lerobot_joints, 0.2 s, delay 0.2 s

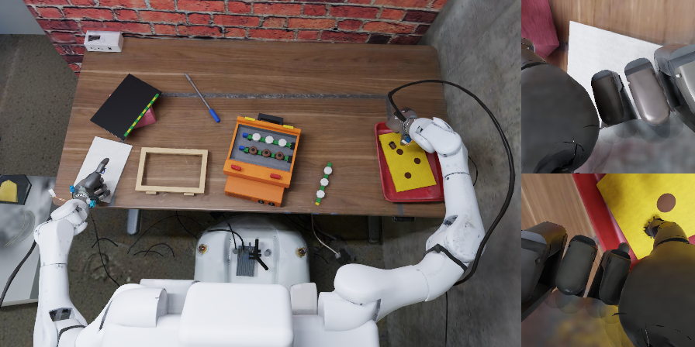R joints -9 -72 -53 -72 -53 36 20, 589 -525 101, -2 -40 -92, -95 -27 14, 34, tips -21 -135 248, -18 -176 248, -3 -137 150, 18 -140 143, 34 -152 127. L joints 87 43 -32 -105 -72 51 31, 454 516 60, 79 -54 -30, -3 45 -89, 92, tips -59 115 239, -61 222 237, -19 146 142, 0 150 132, 19 159 122. Camera 29 -29 1306, 32 0 -95, 3 -100 1
{"right_j1.pos": -8.6, "right_j2.pos": -72.5, "right_j3.pos": -52.7, "right_j4.pos": -72.4, "right_j5.pos": -52.7, "right_j6.pos": 36.5, "right_j7.pos": 20.5, "right_grip.pos": 36, "right_thumb_x.pos": -20.5, "right_thumb_y.pos": -134.5, "right_thumb_z.pos": 248.0, "right_index_x.pos": -17.9, "right_index_y.pos": -176.1, "right_index_z.pos": 248.3, "right_middle_x.pos": -3.4, "right_middle_y.pos": -137.1, "right_middle_z.pos": 149.9, "right_ring_x.pos": 18.2, "right_ring_y.pos": -140.1, "right_ring_z.pos": 142.8, "right_little_x.pos": 34.1, "right_little_y.pos": -151.8, "right_little_z.pos": 126.8, "left_j1.pos": 87.2, "left_j2.pos": 43.4, "left_j3.pos": -31.5, "left_j4.pos": -105.3, "left_j5.pos": -71.9, "left_j6.pos": 51.0, "left_j7.pos": 31.4, "left_grip.pos": 97, "left_thumb_x.pos": -58.6, "left_thumb_y.pos": 115.0, "left_thumb_z.pos": 238.8, "left_index_x.pos": -61.0, "left_index_y.pos": 221.7, "left_index_z.pos": 236.9, "left_middle_x.pos": -19.0, "left_middle_y.pos": 145.6, "left_middle_z.pos": 141.8, "left_ring_x.pos": -0.2, "left_ring_y.pos": 150.5, "left_ring_z.pos": 131.6, "left_little_x.pos": 19.0, "left_little_y.pos": 158.8, "left_little_z.pos": 122.1}

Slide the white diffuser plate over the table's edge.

{"right_j1.pos": -9.7, "right_j2.pos": -71.8, "right_j3.pos": -50.4, "right_j4.pos": -72.0, "right_j5.pos": -53.2, "right_j6.pos": 37.2, "right_j7.pos": 20.9, "right_grip.pos": 39, "right_thumb_x.pos": -20.5, "right_thumb_y.pos": -134.6, "right_thumb_z.pos": 247.9, "right_index_x.pos": -17.9, "right_index_y.pos": -176.1, "right_index_z.pos": 248.3, "right_middle_x.pos": -3.4, "right_middle_y.pos": -137.1, "right_middle_z.pos": 149.9, "right_ring_x.pos": 18.2, "right_ring_y.pos": -140.1, "right_ring_z.pos": 142.8, "right_little_x.pos": 34.1, "right_little_y.pos": -151.8, "right_little_z.pos": 126.8, "left_j1.pos": 87.3, "left_j2.pos": 43.4, "left_j3.pos": -31.1, "left_j4.pos": -105.1, "left_j5.pos": -72.0, "left_j6.pos": 51.4, "left_j7.pos": 31.5, "left_grip.pos": 100, "left_thumb_x.pos": -58.5, "left_thumb_y.pos": 115.6, "left_thumb_z.pos": 238.9, "left_index_x.pos": -60.9, "left_index_y.pos": 221.5, "left_index_z.pos": 236.9, "left_middle_x.pos": -19.0, "left_middle_y.pos": 145.6, "left_middle_z.pos": 141.8, "left_ring_x.pos": -0.2, "left_ring_y.pos": 150.5, "left_ring_z.pos": 131.6, "left_little_x.pos": 19.0, "left_little_y.pos": 158.8, "left_little_z.pos": 122.1}
